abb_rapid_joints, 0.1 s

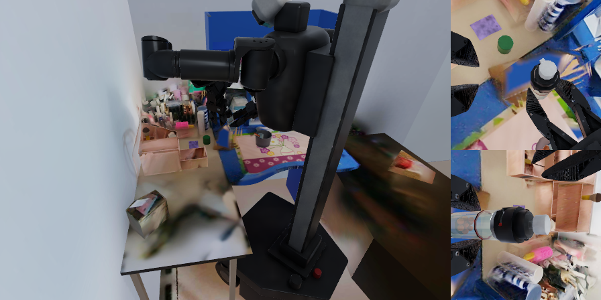R joints -2 -60 49 -136 -35 29 -19, 340 -69 130, 63 51 -58, 71 -69 16, 38. L joints -99 44 -112 -132 100 52 29, 319 51 184, 22 -31 -92, -96 -26 -14, 22. Camera -418 845 795, 54 -61 -58, -75 -66 0
T_ROB_R: MoveAbsJ [-2.0,-59.7,48.5,-135.9,-34.9,29.2,-19.2], vmax, fine, tool0;
T_ROB_R: g_MoveTo 38.0;
T_ROB_L: MoveAbsJ [-99.4,43.7,-111.7,-131.9,100.1,51.7,28.9], vmax, fine, tool0;
T_ROB_L: g_MoveTo 22.5;

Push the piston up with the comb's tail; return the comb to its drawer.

T_ROB_R: MoveAbsJ [4.0,-57.1,41.2,-135.0,-52.7,23.7,-24.5], vmax, fine, tool0;
T_ROB_R: g_MoveTo 0.0;
T_ROB_L: MoveAbsJ [-93.3,45.1,-108.7,-126.8,115.0,48.7,42.6], vmax, fine, tool0;
T_ROB_L: g_MoveTo 21.6;
